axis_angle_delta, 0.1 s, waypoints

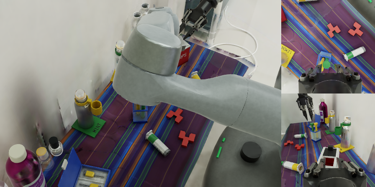R 485 -324 109, 23 90 -37, 96 -26 -3, 31. L 457 18 153, 12 0 -99, -71 70 -8, 35. Camera 141 676 1068, 29 -55 -78, -89 -46 0

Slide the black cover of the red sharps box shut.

right position: -0.3 1.5 0.9; rotation: -0.62 0.48 -0.62 3.8; gripper: 3.1
left position: 0.0 0.0 0.0; rotation: -0.69 0.54 0.48 0.3; gripper: 3.5
